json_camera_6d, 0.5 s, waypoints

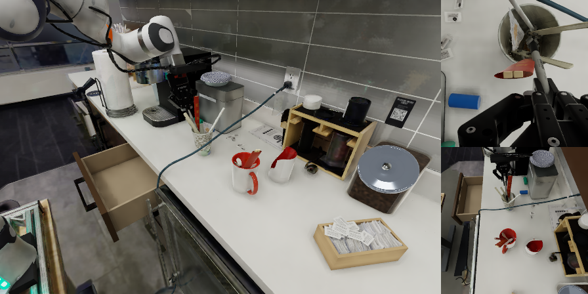R -129 -136 866, 26 92 29, -73 38 -56, 9. Camera 722, 1 -83 -55
{"arm": {"position": [-0.129, -0.136, 0.866], "rotation": [0.631, 0.064, -0.773, -0.731, 0.383, -0.565], "gripper": 0.009}}

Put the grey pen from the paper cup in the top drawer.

{"arm": {"position": [-0.165, -0.213, 0.855], "rotation": [0.631, 0.063, -0.773, -0.730, 0.384, -0.565], "gripper": 0.000}}
